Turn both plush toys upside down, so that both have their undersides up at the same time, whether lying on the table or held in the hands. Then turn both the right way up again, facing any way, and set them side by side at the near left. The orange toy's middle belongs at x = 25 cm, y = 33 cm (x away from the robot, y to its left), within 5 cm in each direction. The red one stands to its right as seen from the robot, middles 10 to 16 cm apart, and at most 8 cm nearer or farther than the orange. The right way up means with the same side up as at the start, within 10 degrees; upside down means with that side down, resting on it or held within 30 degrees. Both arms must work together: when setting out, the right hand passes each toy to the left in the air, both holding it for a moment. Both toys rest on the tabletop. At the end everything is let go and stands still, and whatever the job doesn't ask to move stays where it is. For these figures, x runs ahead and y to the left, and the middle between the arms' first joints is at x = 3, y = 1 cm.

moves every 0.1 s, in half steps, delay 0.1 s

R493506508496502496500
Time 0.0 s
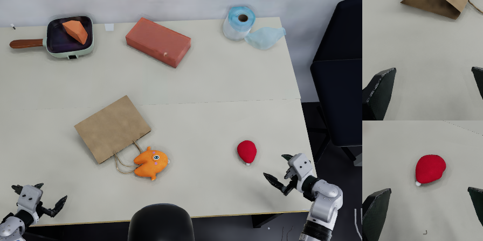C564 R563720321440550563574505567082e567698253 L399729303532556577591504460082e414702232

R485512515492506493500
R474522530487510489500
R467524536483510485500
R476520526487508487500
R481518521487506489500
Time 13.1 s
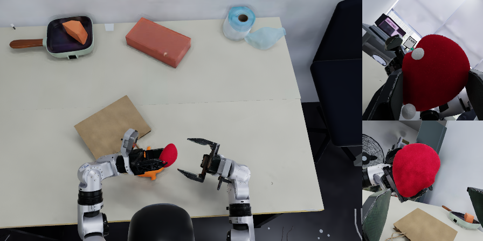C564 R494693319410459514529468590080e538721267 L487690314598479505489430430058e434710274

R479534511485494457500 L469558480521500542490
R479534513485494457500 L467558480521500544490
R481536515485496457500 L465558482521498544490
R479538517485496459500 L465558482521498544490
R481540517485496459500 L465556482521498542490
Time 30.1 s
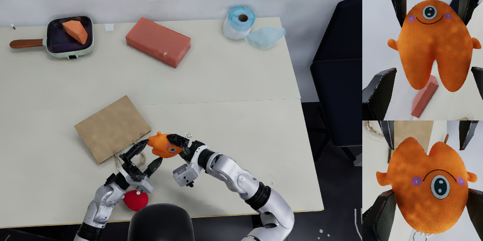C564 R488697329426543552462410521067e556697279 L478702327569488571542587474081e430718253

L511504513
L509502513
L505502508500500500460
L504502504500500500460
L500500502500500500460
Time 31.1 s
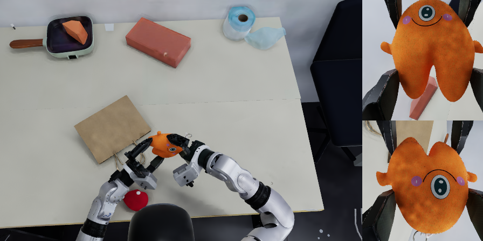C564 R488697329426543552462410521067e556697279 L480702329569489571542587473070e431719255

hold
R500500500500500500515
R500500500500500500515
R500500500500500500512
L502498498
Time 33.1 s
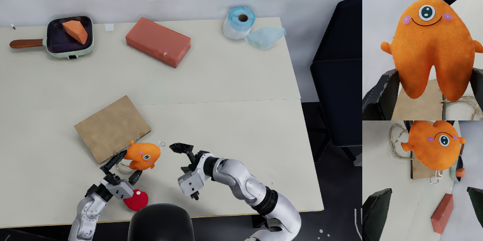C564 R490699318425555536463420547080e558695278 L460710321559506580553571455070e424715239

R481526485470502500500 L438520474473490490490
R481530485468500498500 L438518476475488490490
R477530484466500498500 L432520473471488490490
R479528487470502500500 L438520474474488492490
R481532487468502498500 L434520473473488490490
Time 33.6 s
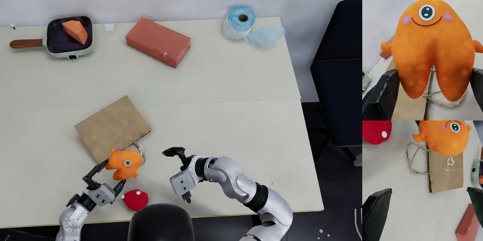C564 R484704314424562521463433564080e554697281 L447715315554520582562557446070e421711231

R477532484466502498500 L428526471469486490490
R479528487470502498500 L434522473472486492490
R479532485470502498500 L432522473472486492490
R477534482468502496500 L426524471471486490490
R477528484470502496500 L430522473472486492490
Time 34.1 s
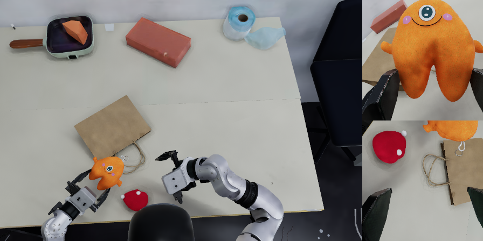C564 R479711310425565507463449578080e549699284 L434721309549533580570540441070e419706226

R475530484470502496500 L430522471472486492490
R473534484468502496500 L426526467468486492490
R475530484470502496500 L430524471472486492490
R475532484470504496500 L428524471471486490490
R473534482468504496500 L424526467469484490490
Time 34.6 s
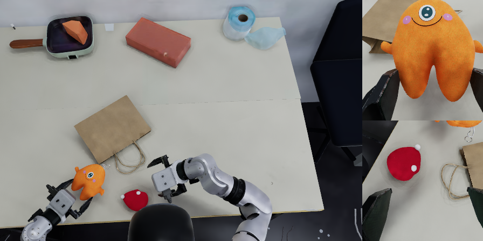C564 R473717306426567492463469588080e543701287 L421726303546546576577523440070e417702225

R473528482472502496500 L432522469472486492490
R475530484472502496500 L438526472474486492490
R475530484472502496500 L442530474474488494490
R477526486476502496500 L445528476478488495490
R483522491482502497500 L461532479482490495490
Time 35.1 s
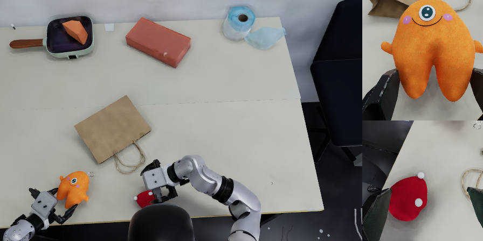C564 R467723301427565479464490593080e537704288 L409732298543557570582507443070e415699228

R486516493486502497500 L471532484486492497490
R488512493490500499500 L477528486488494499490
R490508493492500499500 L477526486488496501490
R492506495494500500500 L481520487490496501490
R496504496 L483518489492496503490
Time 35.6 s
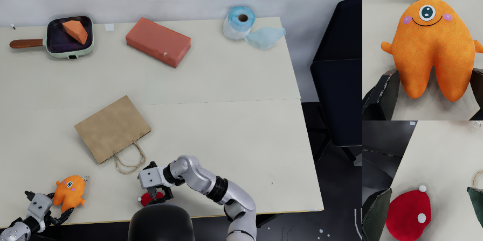C564 R465726300427564475465497594080e534705288 L406737297543560568584500446070e414700230

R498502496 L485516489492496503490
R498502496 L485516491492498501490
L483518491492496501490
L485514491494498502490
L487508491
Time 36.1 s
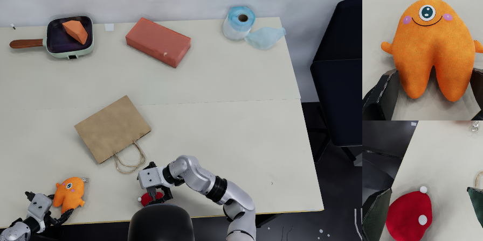C564 R465726300427564474465498594080e534705288 L405740296543562566585498447070e414700231

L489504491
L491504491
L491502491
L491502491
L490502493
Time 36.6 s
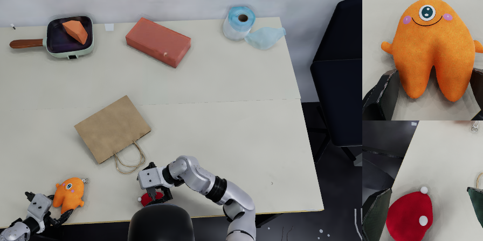C564 R465726300428564474465498594080e534706288 L404741296543562566585498447070e414701232

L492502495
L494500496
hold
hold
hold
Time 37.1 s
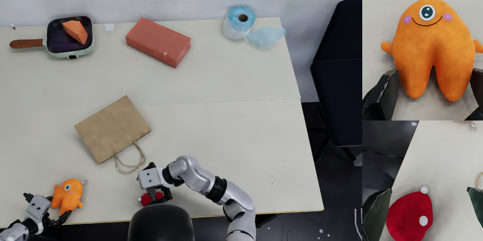C564 R465726300428564474465498594080e534705288 L403741295542563565585498447070e414700231

hold
R516500501498498494500 L500500500500500500514
R530498502499496488500 L502500500500500500514
R548498503497492482500 L502500502500500500512
R558496504497492480500
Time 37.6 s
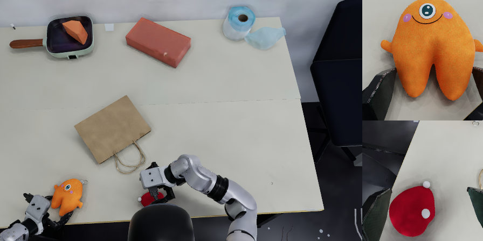C564 R469726300432568472463501593080e536704288 L403741295542563565585498447081e414700231

R554496502495492480500 L495488492
R548496501497492484500 L489476483
R528498502499496490500 L482462475
R514498503e514478505 L483454479
R504496502e508480507 L485454481
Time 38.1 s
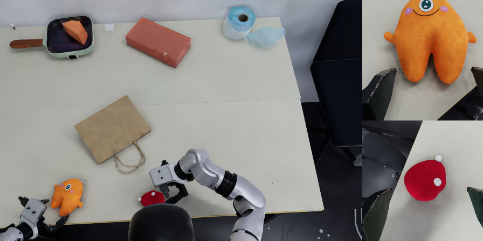C564 R478726300441574467459508591080e540699289 L400737290541565564585498447081e413697229

R502498502 L489462487
L491468489
R502498506 L493474491
R502498506 L493478491
R502498506 L494480494
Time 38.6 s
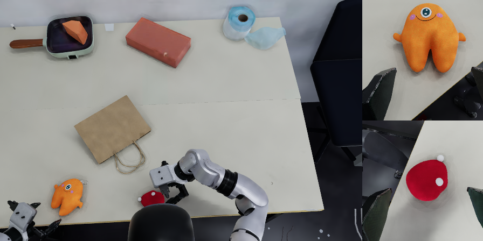C564 R478726300441574467459508591080e541697290 L398731287541564565585499447081e413694227

R502498504 L494480494
Re504486504 L494482494
Re506486504 L496482496
L496488498
R498502496 L498492500
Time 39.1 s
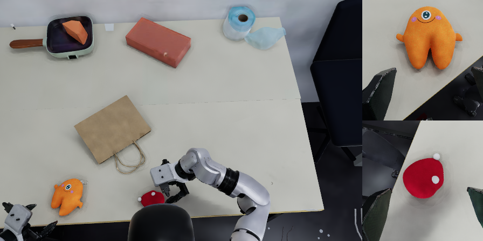C564 R478726300441574468459507591080e542696290 L397728286541564565585499447081e413693226

L500496500
hold
hold
hold
hold
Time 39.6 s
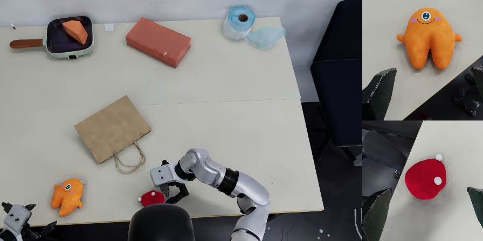C564 R478726300441574467459507591080e541696290 L397728286542564565585499447081e413692226

hold
hold
hold
R492516495501500490500
R485532491502500478500
R477552486502500472500
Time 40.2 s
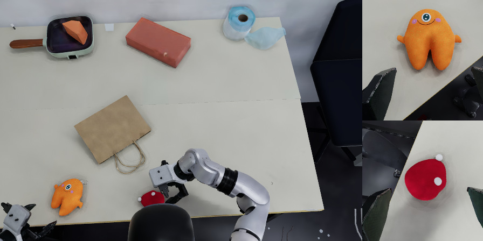C564 R476727299444576466458509590080e539696291 L397727286542563565585499447081e413692226

R479566487502502468500
R481566487502504478500
R481560487501502486500
R488544493500502494500
R492530493
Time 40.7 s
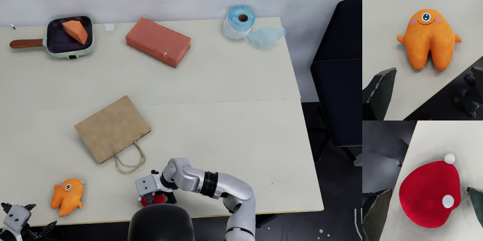C564 R472740296455583467461515591080e532698293 L397727286542563565585499447081e413692226

R496516498502500498460
R496508498502500498460 Le498490498
R498504498500500498460 Le498490498
R500504500500500500460
R498502498500500500460
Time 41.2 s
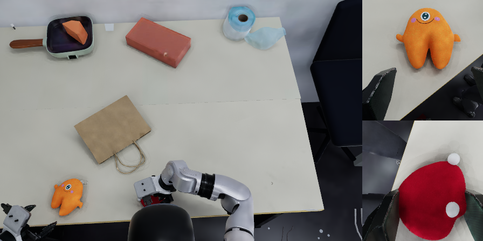C564 R471741295456584468461515591057e531699292 L397728285542563565585498447081e412691225

R498502498502498500460
R500484500496502504490 L510494505508504503500
R498464500489504509490 L521486509514508503500
R498440502479510517490 L541474515526514504500
R498424502472512522490 L551466518532516504500
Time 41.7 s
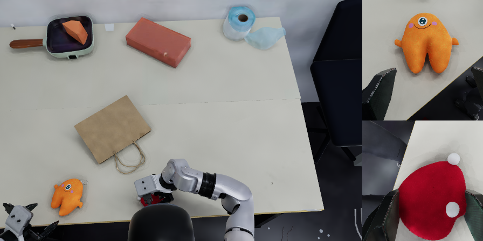C564 R471737296452580465463518591057e532699292 L400726287544559568583503444081e414693224

R498424506468514528490 L561458520540520507500
R495428508466514530490 L565454522541522509500
R495438512464514532490 L567454523541524509500
R497446512464514530490 L565456520542524507500
R499448514466516530490 L567456521542524507500
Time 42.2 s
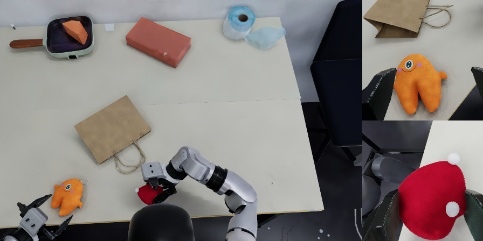C564 R471724298434559454468533589057e534699292 L413717291552540575573524436081e417697220

R499448514466516530490 L569458521542524507500
R499448514466516532490 L569462519540524507500
R501446514464516532490 L569464517539524509500
R499446512464514532490e510504495 L569464517539524509500
R499446512464514532490e508502497 L571464517539524509500
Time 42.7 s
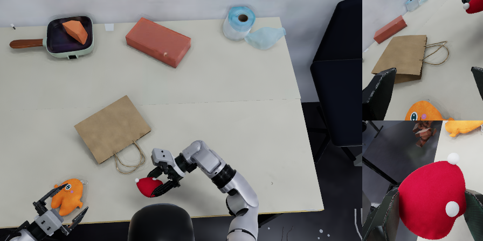C564 R470714301418531452470549582057e536701290 L427708296563519575561548437081e420704222

R499448512464514532490 L571464515540524507500
R499446512466514532490 L571466515538524507500
R501446514466516530490 L571466515538524507500
R499446512464514532490 L571468515538524507500
R501446514464514532490 L571468513540524507500
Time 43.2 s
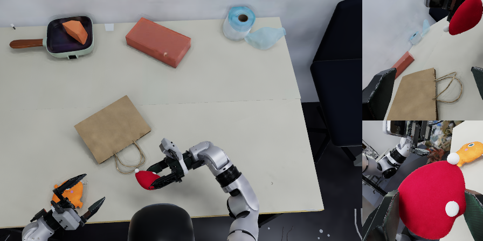C564 R470704304409502458468562572057e536704288 L441699300575500566548569446081e422710229

R501446514464514532490 L571468513539524509500
R503446514466514530490 L573468513539524509500
R503446512468514530490 L571470513536524506500
R504462506479508521490 L552482508524516506500
R504464504481506521490 L542488505520514505500
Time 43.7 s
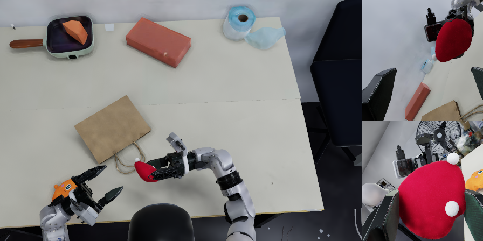C564 R470695307407475472463571560057e535708285 L455691303584486552537584461081e424715240

R502466504481506519490 L540488505518514503500
R502466502479506521490 L542484507520514503500
R504472500487504515490 L532492504514510503500
R504474500487504515490 L528494504512508503500
R502474500487504515490 L524494502510508501500
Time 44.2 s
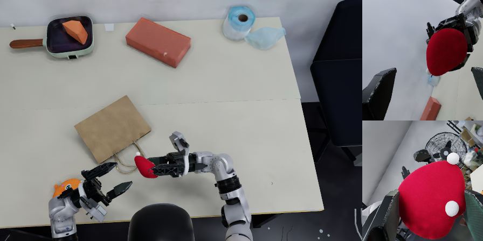C564 R470690309409463482459574554057e533712283 L460688305588483545533589470081e425716246

R502472500485502515490 L524492502510508501500
R502472500487502513490 L522494502508508501500
R502480498491500509490 L518496501506508500500
R502482496491500511490 L514500501502506500500
R502482498489502511490 L510502499
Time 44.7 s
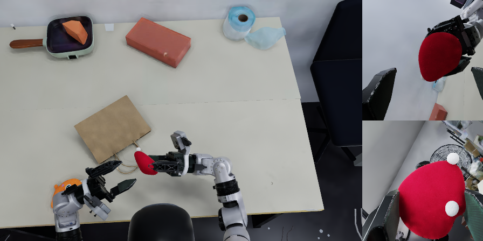C564 R470686310412455489455575549057e531714281 L463687306589481541532591473081e426717249

R500480496489502511490 L510500497
R502484494495500508490 L510500497
R501490492500496506490 L510500497
R501494492 L508500497
R499496492 L506500498
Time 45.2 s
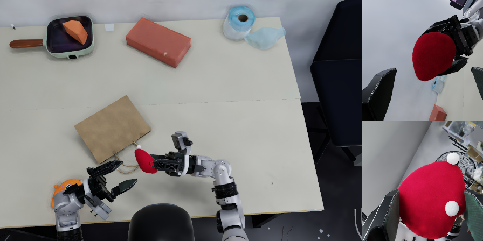C564 R471684311414450493452575546057e530715280 L463687305590481540532591473081e426717250

R496498494
R498496494
R498496496
R500496498
hold
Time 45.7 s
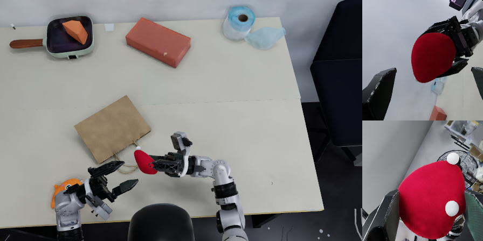C564 R470684310414450491452575545057e530715280 L464687305590481539531591473081e426717250

hold
hold
hold
L513500511502498502500
L527500520502494502500
L536500525
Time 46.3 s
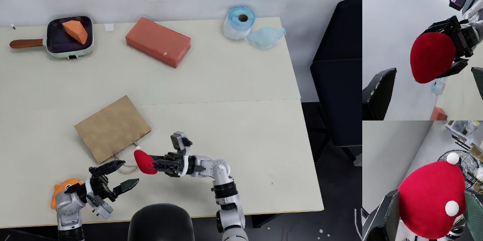C564 R470684310414449491451575546057e530715280 L466687307590481540531592474081e427718251

L533498522
L529498518
L523498514
L517500509
L514498507
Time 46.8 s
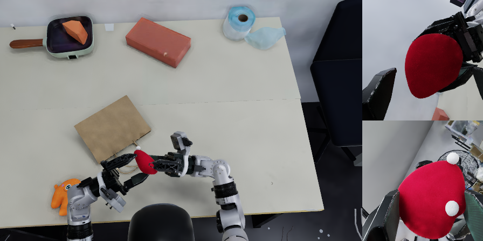C564 R470684310414449491451575545057e530715280 L472686310589482541531592474081e431719255

L514496507
L516496507
L516496507
L514498505
L508498503500500500460
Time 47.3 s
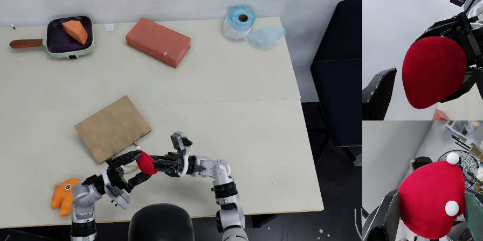C564 R470684310414449491451575545057e530715280 L475686312589482541531592474081e432719256

L504498502502500500460
L502498500502500500460
L500498500502500500460
L500498500500500500460
L500498500500500498460
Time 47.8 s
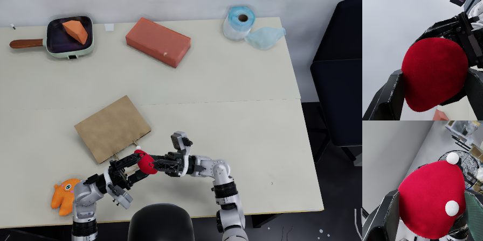C564 R471684310414449491451574546057e530715280 L475686312589482542530592475057e432719256

hold
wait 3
R500500498498500500526
R500500498498500500526
R500500498500500500521
hold
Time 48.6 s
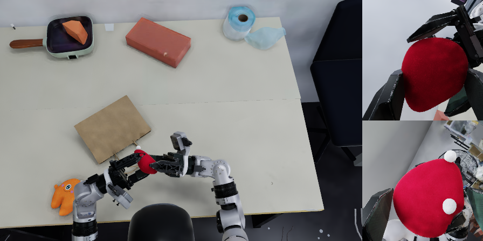C564 R470684310414450491452575545080e530715280 L475685312589481542531592475057e432719257

hold
hold
hold
R514510503
R530518504
R552528508 L494508500494496504490
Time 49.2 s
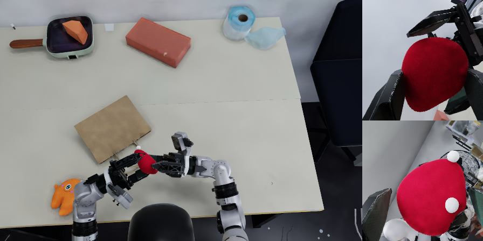C564 R473685310415449491451574546081e532715279 L475685312589481542531592475056e432719256

R566534508 L490516497488494505490
R546524505 L490512497490494503490
R546516503 L484516497484492505490
R558514504 L476524496473488508490
R562514506 L470536494465484512490
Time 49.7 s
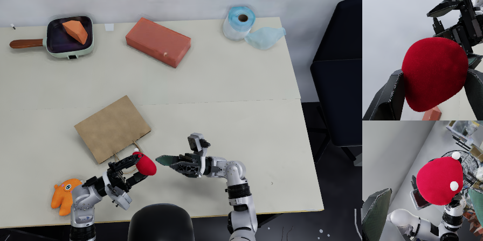C564 R485689311415449491451574546081e539714278 L473690312587491548529589465056e430719252

R552508504 L468536494463482512490
R530504502 L468536494463480510490
R514504503 L466538494463480512490
R504504502 L466538494461480511490
R504504502 L464540494461482511490
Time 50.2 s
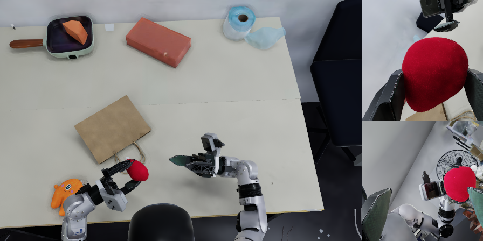C564 R491690312415448491450574545081e544712278 L466699310579514559528578444056e426717244

R504502502 L464540494461480511490
R504502502 L464542494461480511490
R502502502 L464542494461480511490
L462542493459480511490
L462542493459480511490
